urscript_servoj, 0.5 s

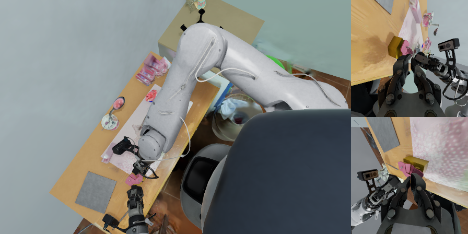R joints 18 -80 -44 -101 101 12 -10, 352 93 175, 16 56 -81, -18 -79 -59, 0. L joints 51 -15 -8 -120 -52 -3 6, 334 155 182, 56 -64 -53, 36 -39 85, 0. Camera 228 -7 972, 10 -22 -97, -90 -43 0
servoj([0.3166, -1.3914, -0.7625, -1.7626, 1.7573, 0.2136, -0.1671]) # right
rq_move(255) # right
servoj([0.8818, -0.2691, -0.1431, -2.0954, -0.9015, -0.0492, 0.1097]) # left
rq_move(255) # left

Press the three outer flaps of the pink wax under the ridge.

servoj([0.1907, -1.1899, -0.8174, -1.8655, 1.5257, -0.1181, -0.2460]) # right
servoj([0.7713, -0.3106, -0.1732, -1.8659, -0.8446, -0.0843, -0.3371]) # left
